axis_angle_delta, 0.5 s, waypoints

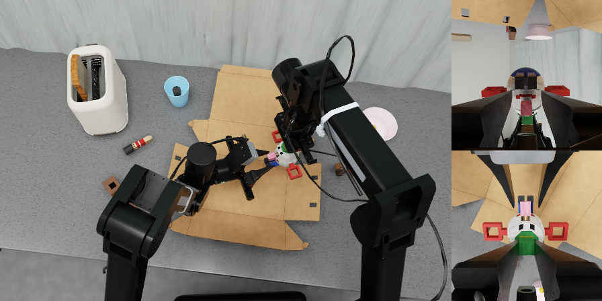R 388 -106 226, -4 1 -100, 96 28 -4, 18. L 372 -63 167, 29 -94 -18, 96 30 -2, 37. Camera 60 52 956, 40 -2 -92, -2 -100 1

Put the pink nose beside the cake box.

right position: 0.0 0.0 0.0; gripper: 0.0
left position: 0.1 -0.5 2.1; rotation: 0.91 0.40 0.08 11.7; gripper: 3.3
